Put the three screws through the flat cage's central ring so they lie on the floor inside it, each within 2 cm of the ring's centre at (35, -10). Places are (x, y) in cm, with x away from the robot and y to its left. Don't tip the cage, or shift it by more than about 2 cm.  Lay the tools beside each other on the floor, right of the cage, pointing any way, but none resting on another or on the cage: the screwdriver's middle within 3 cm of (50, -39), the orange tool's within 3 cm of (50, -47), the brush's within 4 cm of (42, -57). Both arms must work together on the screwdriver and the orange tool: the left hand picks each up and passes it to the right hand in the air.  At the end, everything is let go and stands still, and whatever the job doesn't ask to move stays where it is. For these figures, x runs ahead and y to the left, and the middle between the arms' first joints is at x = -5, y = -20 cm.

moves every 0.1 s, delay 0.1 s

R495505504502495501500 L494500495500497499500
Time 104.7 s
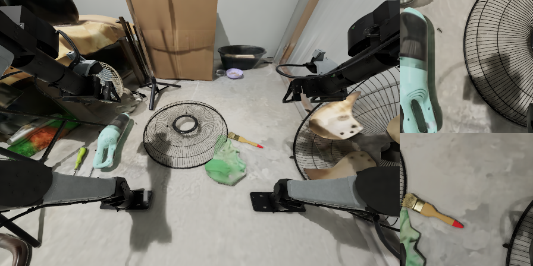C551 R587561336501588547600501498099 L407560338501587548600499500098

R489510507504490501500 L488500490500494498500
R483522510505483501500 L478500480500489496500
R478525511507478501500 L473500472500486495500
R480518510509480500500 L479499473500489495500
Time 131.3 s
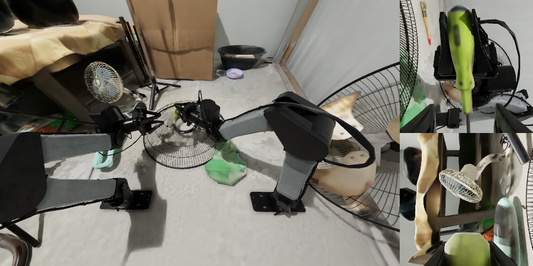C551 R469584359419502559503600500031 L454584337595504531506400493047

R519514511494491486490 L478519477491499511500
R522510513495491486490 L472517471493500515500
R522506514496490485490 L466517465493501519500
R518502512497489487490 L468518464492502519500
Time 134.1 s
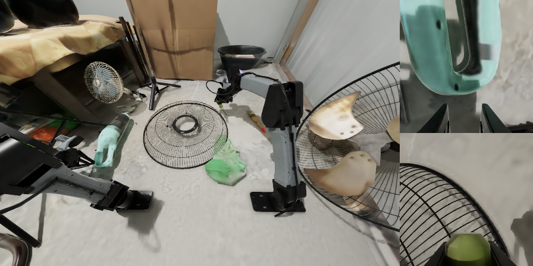C551 R527613410461581545592536515031 L372614297523594526595472514027

R538526519501500481490 L472522481494499512500
R539527521503500480490 L476527483494498512500
R534524516502500483490 L485526485495498508500
R530524517504500483490 L492527488495498507500
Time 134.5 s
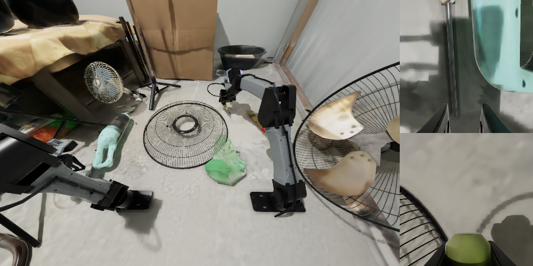C551 R536619417475583549597519517031 L361620294506597523598490516027

R527522518507501483490 L496527491496498507500
R520516515506501487490 L503523492497498504500
R513521508504501491490 L507518494497498502500
R508527501501500493490 L509513496498498501500
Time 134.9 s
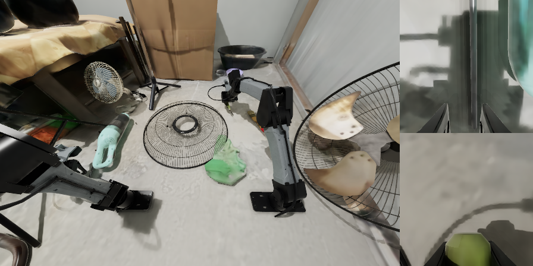C551 R541621422485581557598504519031 L359626292498598521599498516027

R505527497499500495490 L511509496498498500500
R505522497498500497490 L513506496498498498500
R503515500 L513503496498497497500
R502516499 L513503496498497496500
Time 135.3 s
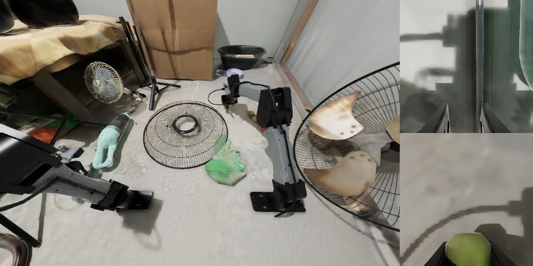C551 R543627422488581558598500519031 L358628292494598521599502516027

R503520496497501500490 L515504495498497495500
R503522494495501500490 L516504495498498494500
R503522494495501500490 L515503496499498494500
R503522495495501500490 L511502497499499496500
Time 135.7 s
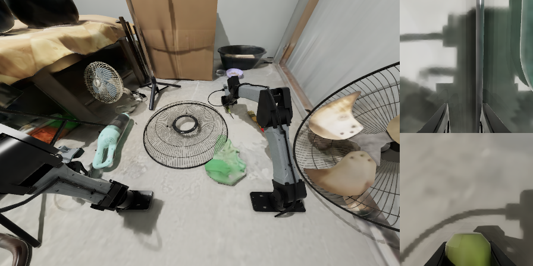C551 R543628422488580559598500520031 L359628292495598520598502517027

R503523494495501500490 L508501498499499497500
R503522493494501500490 L505501499
R503521493494501500490 L502500500
R503519494494501500490
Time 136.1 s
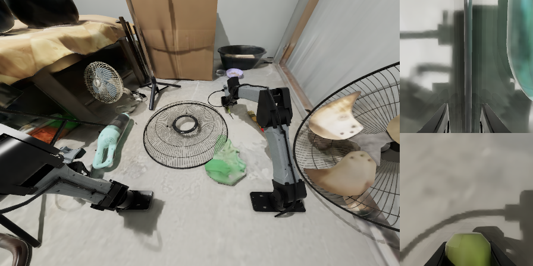C551 R543629422488580559598500520031 L361629292497598519598499518027

R503518494495501500490
R503518494495501500490
R503515494495501500490
R503511495496501500490
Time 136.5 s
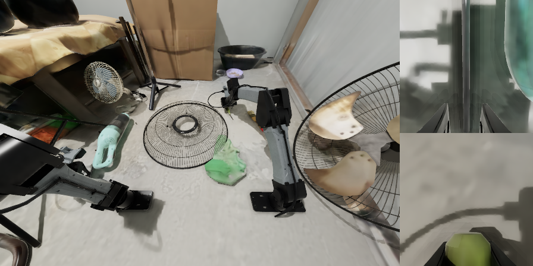C551 R543632422488581558598500520031 L361629291497598519598499518027

R502507495497501500490
R501502496
R500501497
R501501497
R501502497
R501501497
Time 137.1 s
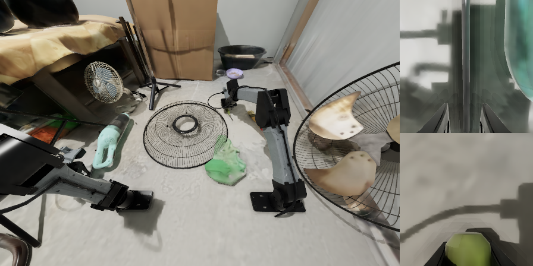C551 R543633422489582557598500519031 L361629291497598519598499518027

R500501497
R500501497
R500501497
R501501497
R501502497
R501501497
R500502497
R501501497
R501501497
R501501497
R500501498
R500501498
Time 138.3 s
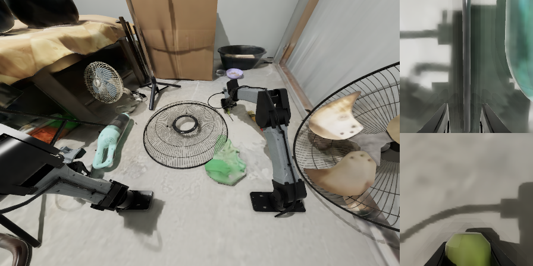C551 R543633421489582557598501519031 L361629292497598519598499518027

R501501498
hold
R500501499499500500514 L500504496
R500500499499500500514 L500508493501500501500
R500500499499500500513 L503514492
L508520492500500499500
R499495498 L510520495
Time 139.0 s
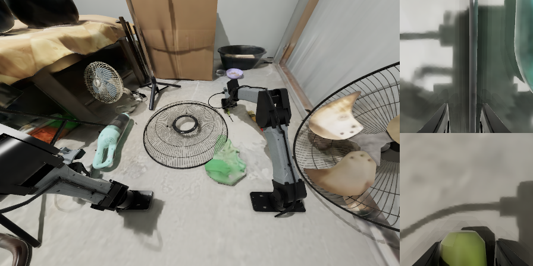C551 R544633421490582556598500518044 L361630291495598520598501518027

R500490496 L507517497
R501476493499500500500 L505513498
R501462491 L506512498
R500460496 L508511498
